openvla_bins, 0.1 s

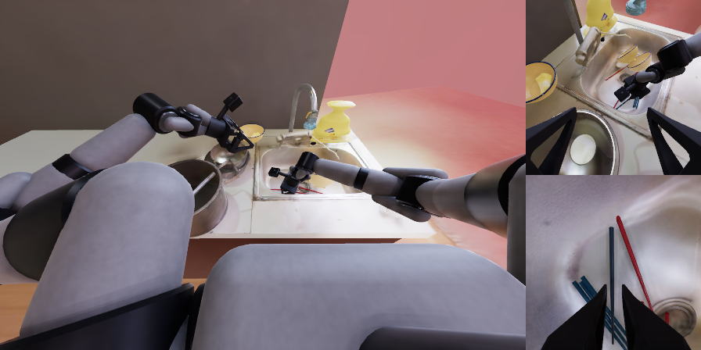R 104 82 714, -25 58 77, 41 -66 63, 19. L -61 -124 502, 72 12 68, 47 63 -62, 89. Base. Camera 459, 0 -69 -72

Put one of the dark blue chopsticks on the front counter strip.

128 130 129 127 128 128 55 128 128 128 128 128 128 252 128 128 128
